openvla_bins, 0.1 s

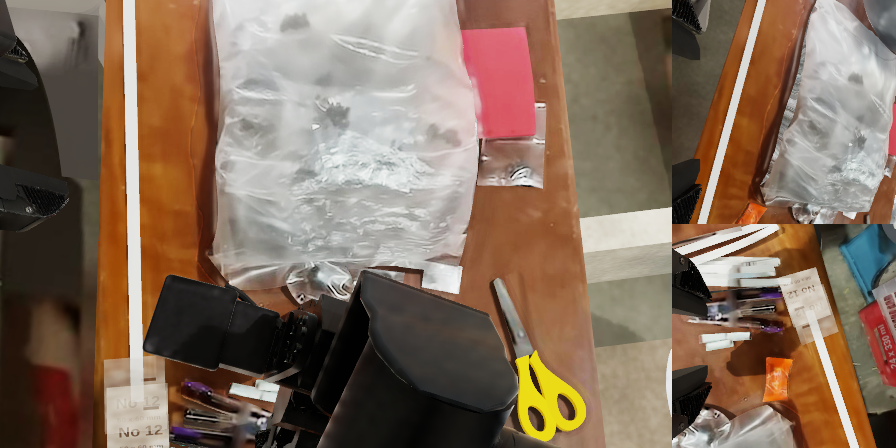R -40 129 873, -27 20 94, 26 -93 27, 45. L -217 -68 878, 49 7 87, 32 91 -25, 82. Camera 917, 0 -27 -96

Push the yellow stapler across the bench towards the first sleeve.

138 128 128 127 131 134 140 128 128 128 128 128 128 255
